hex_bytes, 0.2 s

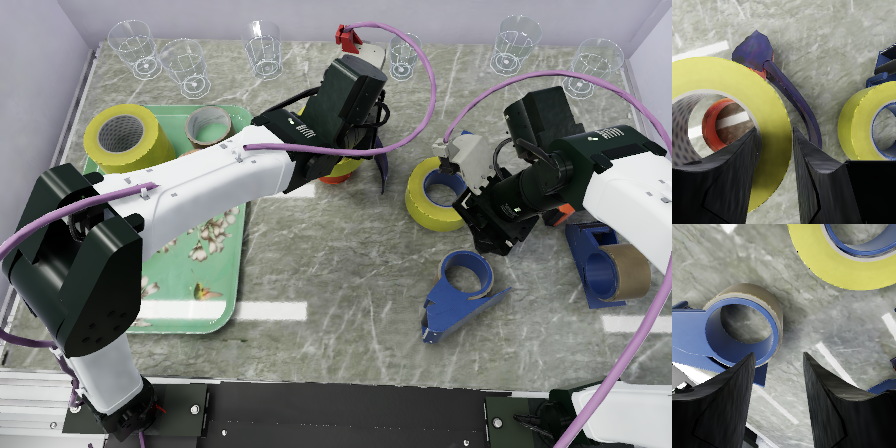R 215 623 251, -32 94 15, 63 9 77, 38. L 29 596 420, 30 61 73, 94 -7 -32, 27. Camera 731, -1 92 40, 100 2 0

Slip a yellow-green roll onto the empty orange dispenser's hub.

80080080080080080090B7C380082B7FA80B7FDE60
